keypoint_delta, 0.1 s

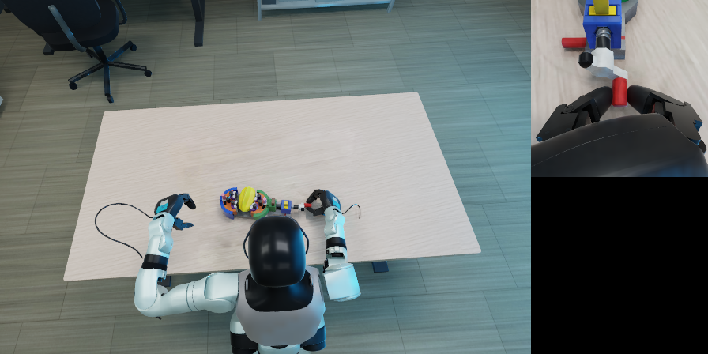R 142 1075 452, -72 69 8, 11 0 99, 14, tips -10 72 124, -9 93 122, -47 42 56. L -263 931 360, 50 87 -1, 2 0 100, 47, tips 13 52 127, 14 108 132, 46 40 54. Camera 1105, -2 88 47, 100 2 0

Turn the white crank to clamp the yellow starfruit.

R501503498500498514497499487t500500500i500500500m500500500 L500500500500500506500500494t500500500i500500500
